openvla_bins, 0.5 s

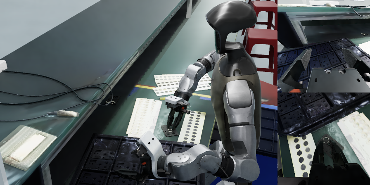R 122 129 1287, -38 92 -11, -80 -27 54, 16. L -33 184 930, -83 4 55, 48 -44 76, 82. Camera 764, 0 -87 -49

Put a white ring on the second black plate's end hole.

128 128 127 128 129 127 42 128 128 128 128 128 128 255
